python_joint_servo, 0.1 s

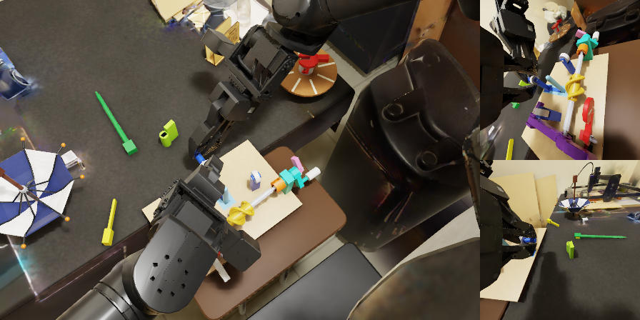R joints 95 -162 -59 -59 -155 40 4, 466 55 80, -3 71 -70, 1 -70 -71, 13. L joints -59 55 -99 -120 -64 13 -40, 428 58 84, 53 -40 -74, -2 87 -49, 24. Camera 134 182 787, 35 -24 -91, -58 -82 0
right.servo_j([1.656, -2.820, -1.024, -1.030, -2.709, 0.704, 0.072])
right.gripper.move(0.013)
left.servo_j([-1.030, 0.967, -1.727, -2.098, -1.115, 0.224, -0.692])
left.gripper.move(0.024)

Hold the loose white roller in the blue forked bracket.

right.servo_j([1.653, -2.803, -1.025, -1.069, -2.711, 0.686, 0.061])
right.gripper.move(0.000)
left.servo_j([-1.031, 0.967, -1.727, -2.099, -1.115, 0.224, -0.692])
left.gripper.move(0.000)
